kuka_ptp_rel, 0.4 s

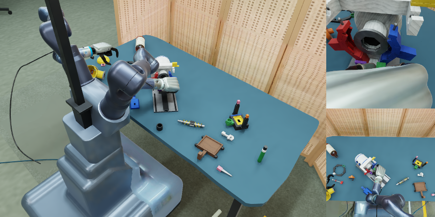R joints 107 -124 6 -52 37 75 -3, 466 48 55, 42 70 -57, 86 -51 1, 17, tips -9 94 114, -27 110 146, -30 77 98, -43 78 81, -58 81 72. L joints -25 -74 18 -93 67 91 4, 339 373 128, 37 -45 -82, 93 13 35, 58, tips -2 83 129, 14 128 150, 17 78 90, 32 83 76, 51 85 69. Camera -399 -758 994, 52 50 -69, 70 -71 1

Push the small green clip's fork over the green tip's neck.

R: PTP_REL {A1 -0.06, A2 -0.24, A3 -0.23, A4 0.10, A5 -0.16, A6 0.06, A7 0.66}
R: GRIP(34.8)
R: SET_thumb({thumb_x -1.1, thumb_y -2.2, thumb_z 4.4})
R: SET_index({index_x -0.2, index_y 5.2, index_z 1.7})
L: GRIP(59.8)
